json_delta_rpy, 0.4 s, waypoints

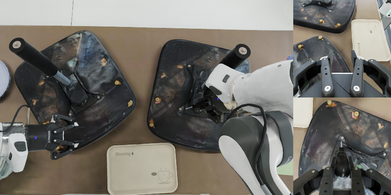R 527 -182 255, 0 18 -98, 99 16 3, 26. L 422 224 231, 5 -73 -68, -100 -7 0, 45. Camera 450 15 874, 15 -1 -99, 1 -100 1

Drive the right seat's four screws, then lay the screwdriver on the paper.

{"right": {"position": {"x": -18.0, "y": -54.2, "z": 14.5}, "rotation": {"roll": 7.0, "pitch": -3.3, "yaw": -1.5}, "grip": 0.00}, "left": {"position": {"x": 0.0, "y": 0.0, "z": -0.1}}}
